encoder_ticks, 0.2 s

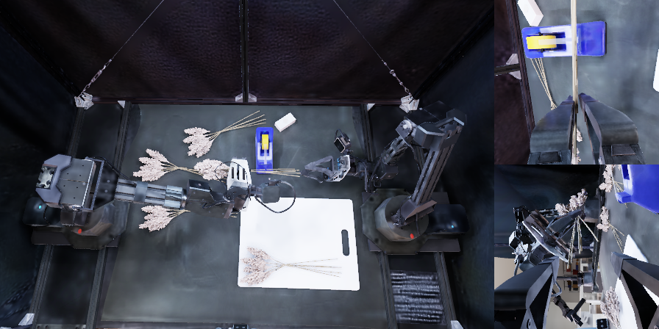R joints -64 23 71 -64 -95 84, 132 -185 115, -1 100 3, 5 3 -100, 54. L joints -2 21 4 48 60 -21, 123 -5 123, 64 -24 -73, -75 0 -66, 2. Camera -168 -18 971, 34 1 -94, 2 -100 0
1315,2313,2855,1321,970,3000,54,2030,2282,2094,2598,2729,1813,2

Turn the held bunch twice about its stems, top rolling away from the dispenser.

1314,2308,2855,1320,974,3040,55,2021,2288,2101,2633,2733,1792,0
